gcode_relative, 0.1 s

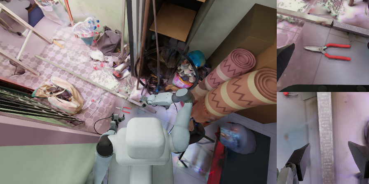R 415 -38 154, 12 25 -96, 90 -44 0, 59. L 288 216 280, 78 -11 -61, -12 -99 2, 101. Camera 13 31 1643, 35 -1 -94, -1 -100 1

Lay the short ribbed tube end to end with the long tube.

T1 G91 G1 X0.5 Y-0.8 Z4.0 A-0.1 B-0.1 C0.0 S59.0
